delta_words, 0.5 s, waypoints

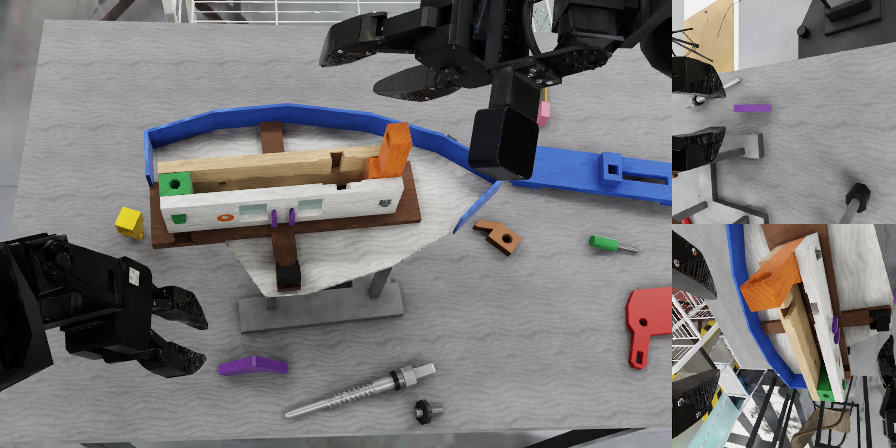R 61 579 417, -63 74 23, -77 -63 -6, 73. L -84 747 190, 47 88 3, -5 -1 100, 30. Camera 867, 8 91 40, 100 -8 0

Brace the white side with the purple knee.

R right 0 open 1 L right 15 down 58 near 5 tipaway 0 open 1
